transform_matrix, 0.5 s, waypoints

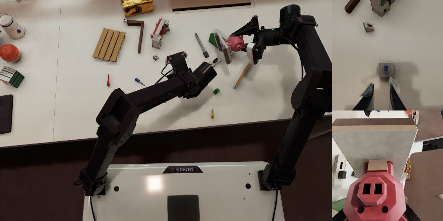R 483 -207 158, 21 87 -45, 40 35 85, 48. L 394 8 65, 64 22 -74, 32 -95 -1, 21. Camera -36 55 902, 33 0 -95, -3 -100 -1
right matrix: -0.892 0.400 0.210 0.483 0.359 0.346 0.867 -0.207 0.274 0.849 -0.453 0.158; gripper: 0.048
left matrix: 0.699 0.316 0.641 0.394 0.227 -0.949 0.221 0.008 0.678 -0.009 -0.735 0.065; gripper: 0.021

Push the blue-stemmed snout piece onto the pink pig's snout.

right gripper: 0.005
left matrix: 0.672 0.326 0.665 0.399 0.230 -0.945 0.230 0.004 0.704 -0.001 -0.710 0.059; gripper: 0.022
